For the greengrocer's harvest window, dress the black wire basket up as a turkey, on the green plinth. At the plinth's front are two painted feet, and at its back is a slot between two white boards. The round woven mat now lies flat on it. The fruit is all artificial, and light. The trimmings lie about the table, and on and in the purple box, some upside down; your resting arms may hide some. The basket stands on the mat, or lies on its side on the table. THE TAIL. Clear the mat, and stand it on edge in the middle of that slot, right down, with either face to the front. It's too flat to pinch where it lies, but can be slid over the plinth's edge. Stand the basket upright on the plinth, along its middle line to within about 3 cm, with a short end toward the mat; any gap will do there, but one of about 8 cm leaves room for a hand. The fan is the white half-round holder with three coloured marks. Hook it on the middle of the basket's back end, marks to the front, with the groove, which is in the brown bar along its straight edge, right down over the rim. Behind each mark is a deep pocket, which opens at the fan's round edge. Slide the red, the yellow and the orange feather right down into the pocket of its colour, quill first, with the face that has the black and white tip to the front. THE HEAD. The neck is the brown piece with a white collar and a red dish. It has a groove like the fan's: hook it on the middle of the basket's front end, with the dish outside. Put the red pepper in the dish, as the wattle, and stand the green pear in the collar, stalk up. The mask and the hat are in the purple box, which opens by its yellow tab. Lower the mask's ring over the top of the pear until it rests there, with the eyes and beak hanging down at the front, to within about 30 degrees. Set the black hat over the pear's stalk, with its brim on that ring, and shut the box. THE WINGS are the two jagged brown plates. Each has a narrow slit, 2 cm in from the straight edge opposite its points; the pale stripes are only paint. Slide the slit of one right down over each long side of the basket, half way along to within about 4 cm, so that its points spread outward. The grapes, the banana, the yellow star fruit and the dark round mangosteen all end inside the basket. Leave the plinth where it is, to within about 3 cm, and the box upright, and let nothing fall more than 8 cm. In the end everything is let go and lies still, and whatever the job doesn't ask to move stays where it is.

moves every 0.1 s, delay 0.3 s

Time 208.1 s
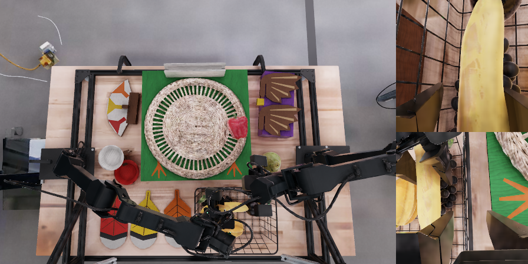C582 R542693230455587482500520598027 L528715213549582527505529404045

L487468493
L485474500500499498500
L482476504
L478479509499498497500
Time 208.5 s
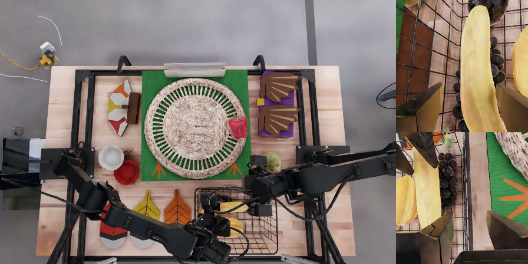C582 R542693230455587482500520598027 L522704210550582527504529404045

L476481513499498496500
L474482515499498495500
L474482516499498495500
L474482516499499495500
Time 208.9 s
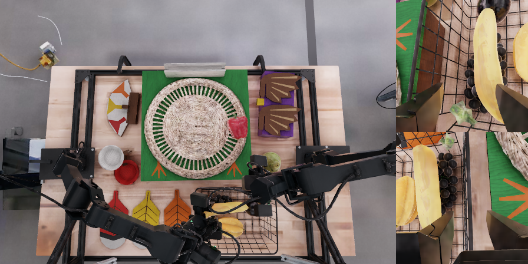C582 R542693230455587482500520598027 L515695212552581528506528404045

L474484516498500496500
L474483515497500495500
L474484515497500495500
L473484515498501495500
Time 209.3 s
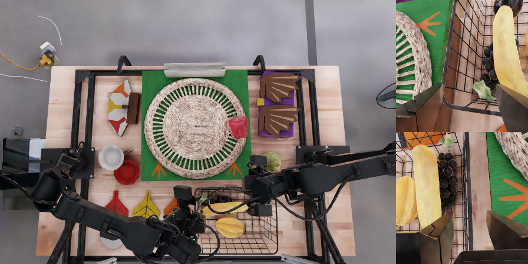C582 R542693230455587482500520598027 L505688218557577527510526404045

L473484516497501495500
L473484516497502495500
L473483516496502494500
L474485515496502495500
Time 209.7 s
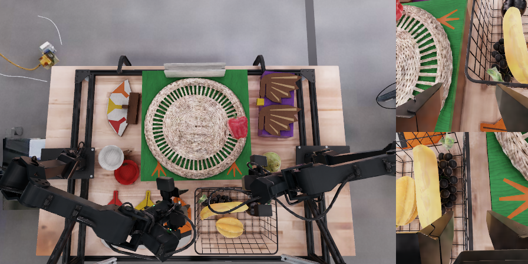C582 R542693230455587482500520598027 L493680225563574524512521403045

L473485516496502495500
L473484516497503494500
L473484516497503494500
L473485516496503494500
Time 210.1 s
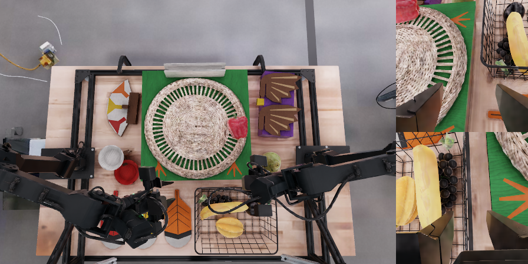C582 R542693230455587482500520598027 L484675230568571519511516402045

L473485515496503494500
L473485515497503493500
L473485516497503493500
L473485516497503493500
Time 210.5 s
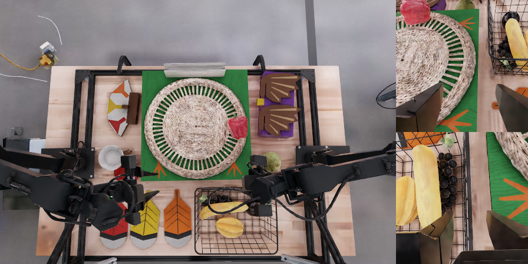C582 R542693230455587482500520598027 L471667237575565512508509401045

L473486515497503494500
L483491509498502496500
L486492508499501497500
L485492508499502496500
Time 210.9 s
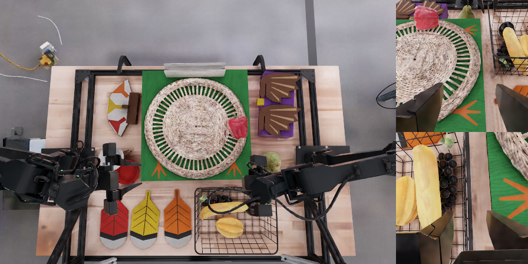C582 R542693230455587482500520598027 L462662243581558507505505400045

L485491509499502496500
L489494506499502497500
L491496505
L492495505500501498500
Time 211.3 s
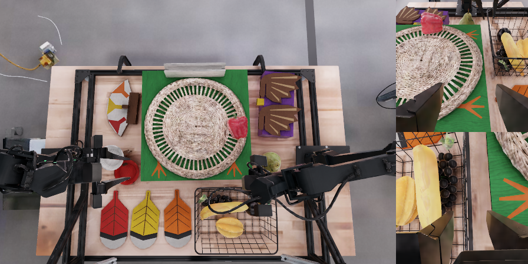C582 R542693230455587482500520598027 L455658247584553503502502400045

L493496504500501498500
L494497503
L496497502500500498500
L496498503
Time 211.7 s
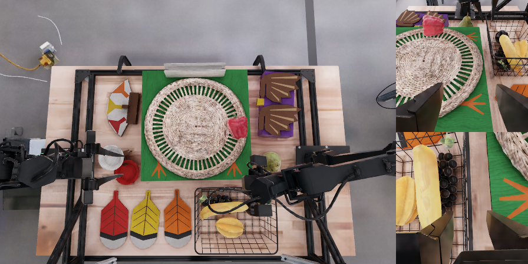C582 R542693230455587482500520598027 L452657249586552502502501400045

L496497502
L496497502499501499500
L496498501
L498498501
